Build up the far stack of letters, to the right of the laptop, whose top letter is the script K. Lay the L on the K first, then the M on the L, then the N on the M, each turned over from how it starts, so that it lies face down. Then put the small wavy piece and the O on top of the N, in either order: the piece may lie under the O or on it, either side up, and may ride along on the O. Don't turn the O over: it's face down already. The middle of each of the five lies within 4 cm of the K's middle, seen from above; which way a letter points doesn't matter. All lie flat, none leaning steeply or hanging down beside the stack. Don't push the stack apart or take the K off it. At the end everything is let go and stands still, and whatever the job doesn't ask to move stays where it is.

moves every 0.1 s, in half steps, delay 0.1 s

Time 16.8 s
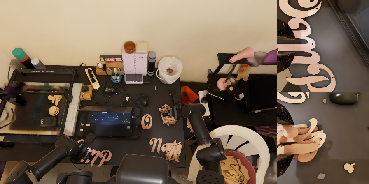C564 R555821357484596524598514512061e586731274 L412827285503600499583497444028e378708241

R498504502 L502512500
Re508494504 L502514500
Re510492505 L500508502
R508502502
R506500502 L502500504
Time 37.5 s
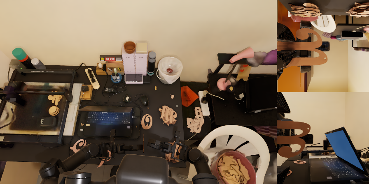C564 R508788302405501531501600500104e589743221 L507789293600500507500400500017e397732249

hold
hold
R492500502
R486500503498498500500
R488498503
R488498503
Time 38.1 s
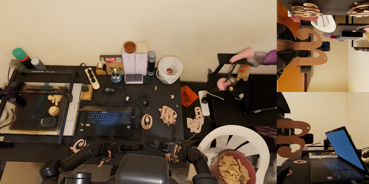C564 R507788303405501531501600499104e589743221 L507789293600500507500400500017e397732249

R486500501498498502500
R488500501
R488500503
R486500503
R488500501
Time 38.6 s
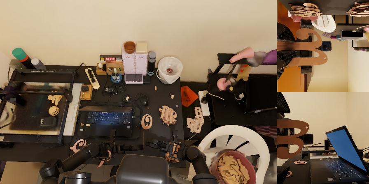C564 R505788303404501530500600499104e588743223 L507789293600500507500400500017e397732249

R494500502
R496500502500500500470
R496500500500500500470
R496500500500500500474
R498500500500500500487
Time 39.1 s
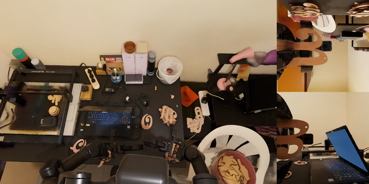C564 R504789304404501530500600499085e587744223 L507789293600500507500400500017e397732249

R498498500500500500490
R498498500500500500490
R498500500500500500490 L500500500500500500514
L500500500500500500513
L500500500500500500510
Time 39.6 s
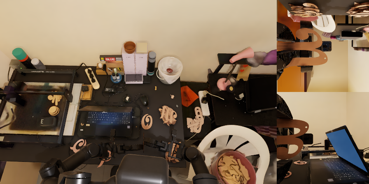C564 R503788304404501530500600499084e587744223 L507789293600500507500400500022e397732249

L498500500
R520500499 L482498497
R538500500 L466498496
R559506513499500488490 L448500495
R569512524499500480490 L442498497
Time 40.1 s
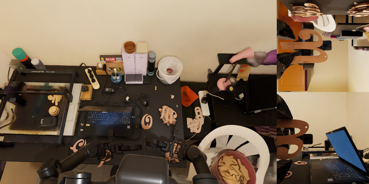C564 R507789304404502529502600498084e589743223 L503788292600499507499400500028e395730248

R553504525501500484490 L456500498
R542508536501500480490 L464500496
R540514548501498472490 L460496494
R538506550503498476490 L462500496
R537506552503498476490 L466500498
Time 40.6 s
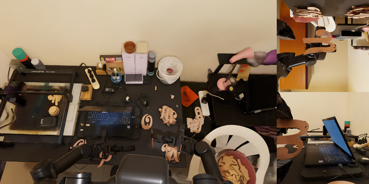C564 R519792311406521528521598498084e595740228 L493787292600500507500400500028e390725247

R541514554500498470490 L464498496
R538508550501500476490 L466500498
R535506552503500476490 L470502498
R541516554500498470490 L468500498
R536506550501500478490 L470502498
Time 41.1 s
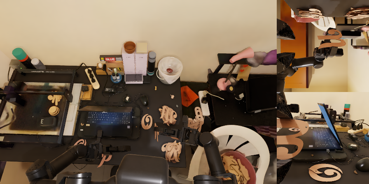C564 R527796323414543527544590498084e597739237 L486786291600499507499400500028e387722247

R533506552501500478490 L472502499
R539518552500498470490 L472500497
R532506550503498476490 L476502499
R532506550501498476490 L476502499
R539518552500498470490 L476500499
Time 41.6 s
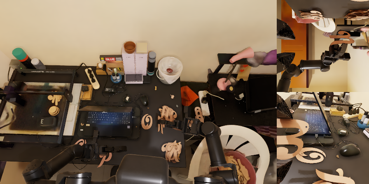C564 R536799335425561526563578499084e598737248 L480785290600499507499400500028e385720246

R532506550501498478490e508478548 L478502499
R530506548501498478490e508476548 L480502499
R543518552500498470490 L478502497
R534510550501500476490 L480502499
R530510550501498476490 L482502499
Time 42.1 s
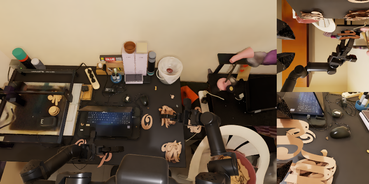C564 R546803347441577525579561500084e598732261 L476785290600499507499400500028e384718246

R536520550500498470490 L480500499e497498490
R528510545501498476490 L482502499
R524522541501498476490e490476546 L484502501
R530544542500498470490e479474551 L484500499
R524536531499498476490 L486502499
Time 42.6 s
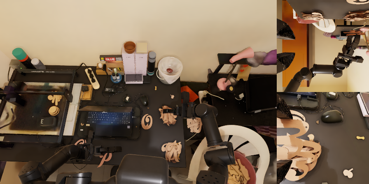C564 R553809358460588525591541501084e594728271 L472785290600499507499400500028e383717245

R513536523499498474490 L484502499
R515548519500498466490 L484500499
R501548512499498472490 L486502499
R500542506499498480490 L492502500
R504536502499500488490 L496502500
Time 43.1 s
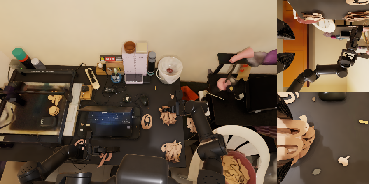C564 R557820362483595524598517503084e586726279 L470785290600499507499400500028e383716245

R500528502 L496502500
R500522502 L496502500
R502518500 L496502500
R502510500500500500516
R502502500500500500516
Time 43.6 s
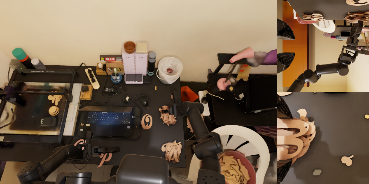C564 R557827362486596524599514503085e582727281 L470785290600500507500400500028e383716245

R500498502502500500513
R500498502502500500507
R502490500
R506482500
R504480502
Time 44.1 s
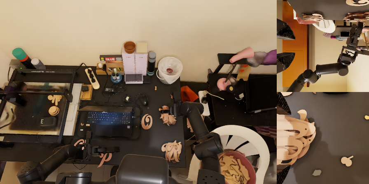C564 R557825363486596524599514503100e583727280 L469785290600500507500400500028e383716245

R502486500
R502488500
R502488498
R502486500
R502484500
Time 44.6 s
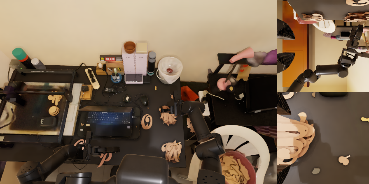C564 R557822363486596524599514503100e584727280 L469785290600500507500400500028e383716245

R502490500
R502496500
hold
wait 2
R486500491
R469500484
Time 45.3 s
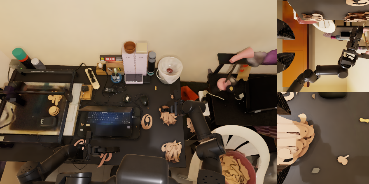C564 R557820363486596525599513503100e584727279 L469785290600500507500400500028e383716245

R445502475500504498494
R429502472500506498494
R427502470500506500484
R435500475500506498486
R441500477500508498478
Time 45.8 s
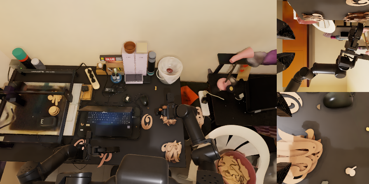C564 R545820357491596525600510499090e579734274 L469785290600500507500400500028e383716245

R441500479502508498484
R451500479502508498478
R451500479500506498484e483512485
R457502484500508498478e488508491
R463504486500506496485
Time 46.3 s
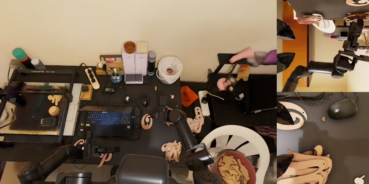C564 R533820352495596526599507491061e572739269 L469785290600500507500400500028e383716245

R467506486500506496478
R463508486500506496485
R471514486502508496479
R475516489502508496486e496502498
R483520489500506496488e502496506
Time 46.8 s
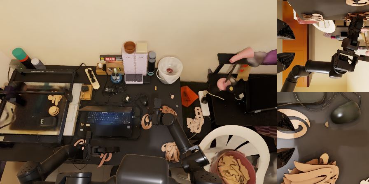C564 R526822349501596527599504484033e567741266 L469785290600500507500400500028e383716245

R494520496500504494493
R498512500
R494510500500502498500
R496512500500504498500
R496512500e509492512
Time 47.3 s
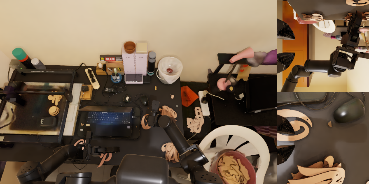C564 R525826348505596527598500481023e567741267 L469785290600500507500400500028e383716245

R496512500e513490515
R506512502
R502508502
hold
hold
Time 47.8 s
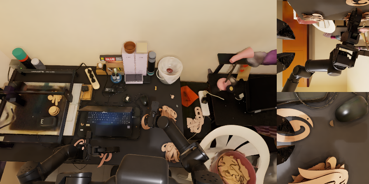C564 R524829348505596526598500480023e568740268 L469785290600500507500400500028e383716245

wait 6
R500510500
R500518500
R500520498
R500518498500498498500
R500510500e507492510
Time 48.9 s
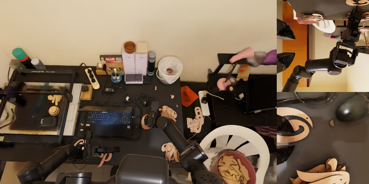C564 R524832348505596527598500480023e567739269 L469785290600500507500400500028e383716245

R500510500e509492512
R508512502
R508512498
R504506498
R502504500
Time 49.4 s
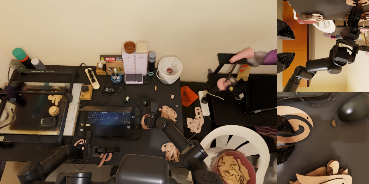C564 R524834348506596527598500481023e567738271 L469785290600500507500400500028e383716245

R502502500500500500483
R500502498500500500483e512492509
R502502498500500500488e513492511
R508502500500498498494
R504500498500500500494
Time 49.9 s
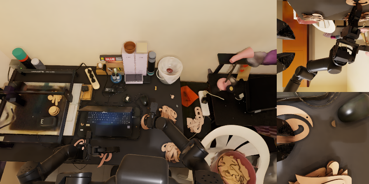C564 R524834348506596528598500481013e568738272 L469785290600500507500400500028e383716245

R502498498498502500494
hold
hold
hold
hold
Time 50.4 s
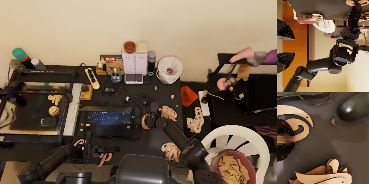C564 R524834348506596527598499480013e569737272 L469785290600500507500400500028e383716245

hold
hold
hold
hold
R504490494
R507480486
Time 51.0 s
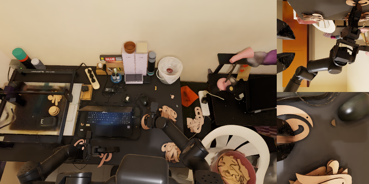C564 R524834348506596527598499480013e569737272 L469785290600500507500400500028e383716245

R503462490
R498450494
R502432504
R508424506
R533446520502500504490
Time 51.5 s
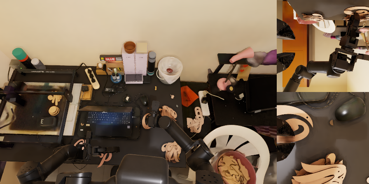C564 R526822346507596526598499480013e575737270 L469785290600500507500400500028e383716245

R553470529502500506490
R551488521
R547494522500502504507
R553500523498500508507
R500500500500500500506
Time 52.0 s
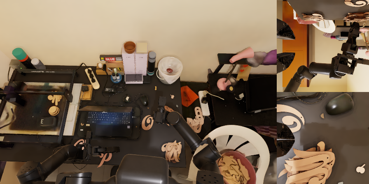C564 R536817351502597526598503480001e582735271 L469785290600500507500400500028e383716245

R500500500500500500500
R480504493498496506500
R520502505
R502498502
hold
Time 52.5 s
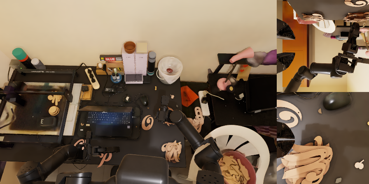C564 R538817352502597525598504480002e583734272 L469785290600500507500400500028e383716245

hold
R484500493500500500505
R471500488502500500505
R457502484502502500506
R459504482500504498505
R461510482500504498507
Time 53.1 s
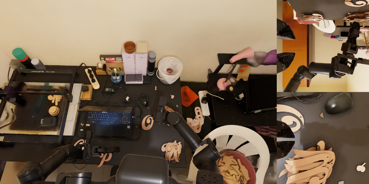C564 R533817350503597526598503478006e581735271 L469785290600500507500400500028e383716245

R465516486500504500505
R475522487500504500508
R483526489500504498506
R488528491500504498508
R490528494500504498505
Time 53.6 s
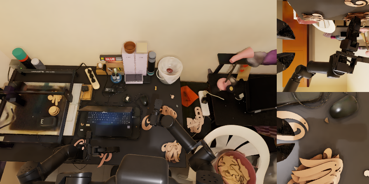C564 R527821348505596527597502475016e576738269 L469785290600500507500400500028e383716245

R496526496
R496522496500504498500e496498506
R498514496
R500512500
R504514502500502498500
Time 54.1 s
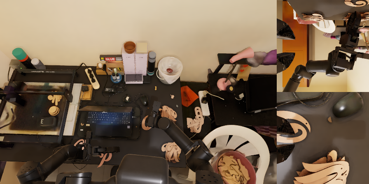C564 R526826347507596527596501472019e574738269 L469785290600500507500400500028e383716245

R504512500
R496510500
R498514500
R498510500
Re506494506
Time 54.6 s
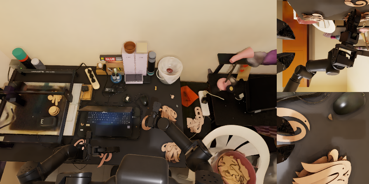C564 R526829347508596526596500471019e573738270 L469785290600500507500400500028e383716245

Re506494506
R504500502
R504500502
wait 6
R500508498
R500516498
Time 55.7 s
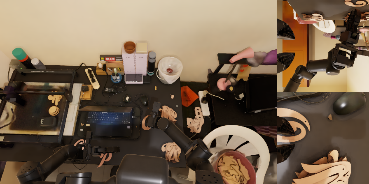C564 R526829347508596527596500471019e573737271 L469785290600500507500400500028e383716245

R500520496
R496518496
R496512498
R496510498
R496512500
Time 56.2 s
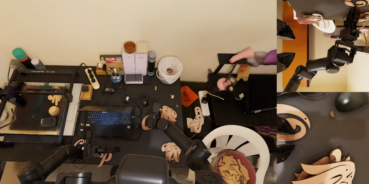C564 R527833347508596526596500471019e572738271 L469785290600500507500400500028e383716245

R496510500
R496508498
R498506496500500498486e502494508
R496502498500500500486e503492510
R500502496500500498490
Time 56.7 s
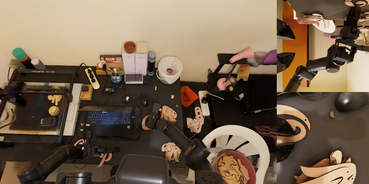C564 R526834347508596527596500470015e571737272 L469785290600500507500400500028e383716245

R500502498500500498493
R500500496498500500493
R498498496498500500493
hold
hold
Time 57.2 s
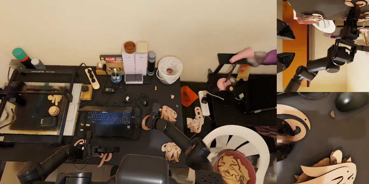C564 R526834347509596527595500470014e572737272 L469785290600500507500400500028e383716245

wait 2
R502496498
R506492496
R510488497
R510486497
R506486500
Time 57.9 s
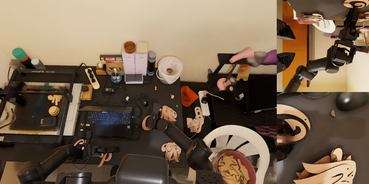C564 R527832346509596526596499471014e574737272 L469785290600500507500400500028e383716245

R504486500
R502490500
R502496502
hold
hold
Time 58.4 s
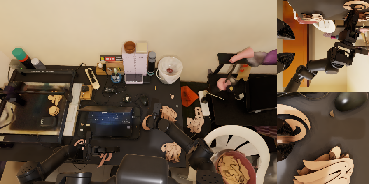C564 R528830346509596527596499471014e576737271 L469785290600500507500400500028e383716245

R500486502
R500472502
R502452504
R504438502
R525442515
R545452526502500504490
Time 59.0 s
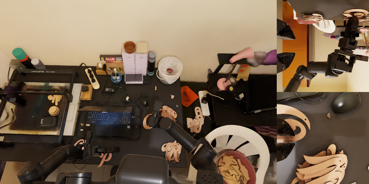C564 R529821346509596526596499471014e579735271 L469785290600500507500400500028e383716245

R566472535502502504490
R570486540502502506490
R551498527
R555498527500502502490
R555498531498500506490
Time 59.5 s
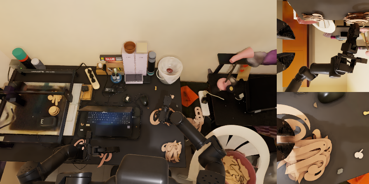C564 R541816352505596526595503470014e588731272 L469785290600500507500400500028e383716245

R557496529
R557494531500504502490
R557498529500502506490
R555498527
R551500527500502504490
